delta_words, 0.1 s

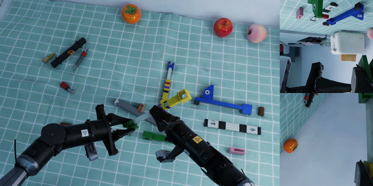R 45 773 296, -63 19 75, -47 -86 -18, 18. L -33 814 267, 84 47 29, -32 -1 95, 23. Camera 1022, 0 91 42, 100 0 0

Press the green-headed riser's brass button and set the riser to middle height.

R left 4 down 11 near 5 tipnear 1 ccw 1 tipright 1 close 18 L left 1 up 1 away 2 tipaway 0 close 23
